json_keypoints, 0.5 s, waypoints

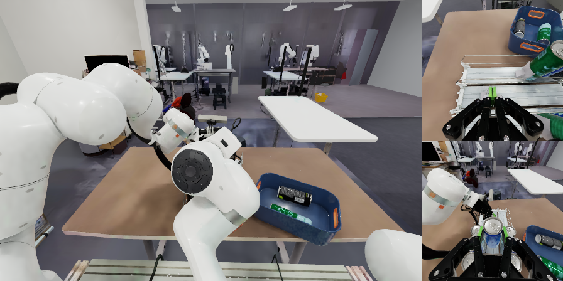R 363 11 244, 89 -10 -45, -11 -99 0, 52. L 552 -16 69, -8 -70 -71, -99 11 0, 1. Camera -155 7 569, 88 3 -47, 3 -100 -1
{"right": {"points": [256.5, 22.5, 297.7, 367.2, 46.9, 244.2, 359.4, -24.9, 244.2]}, "left": {"points": [561.1, 67.9, 154.4, 541.4, -14.7, 69.0, 561.8, -16.9, 68.9]}}

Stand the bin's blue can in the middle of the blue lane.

{"right": {"points": [258.4, 20.0, 238.6, 367.4, 23.8, 186.0, 363.9, -8.0, 186.1]}, "left": {"points": [561.1, 67.9, 154.5, 541.7, -14.7, 69.0, 561.6, -16.9, 69.0]}}
